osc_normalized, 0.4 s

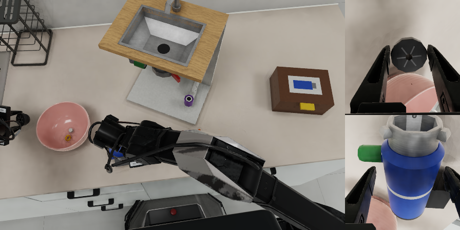R 300 99 40, 35 15 -93, -93 -4 -36, 74. L 415 420 66, 54 -18 -82, 78 -26 57, 38. Camera 54 20 763, 41 -6 -91, -14 -99 0

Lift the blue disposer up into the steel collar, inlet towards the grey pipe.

[0.018, 0.011, -0.068, 0.000, 0.000, 0.000, -0.42, 0.000, 0.000, 0.000, 0.000, 0.000, 0.000, 0.49]
